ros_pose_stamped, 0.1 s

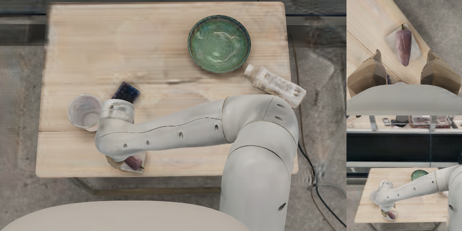R 417 88 114, 0 0 -100, -73 68 0, 79. Camera 155 -30 1340, 29 -1 -96, -5 -100 0
pose: {position: {x: 0.4170, y: 0.0878, z: 0.1141}, orientation: {x: 0.398, y: -0.917, z: 0.000, w: 0.002}}
gripper: {position: 0.0792}

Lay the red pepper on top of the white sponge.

finished: true
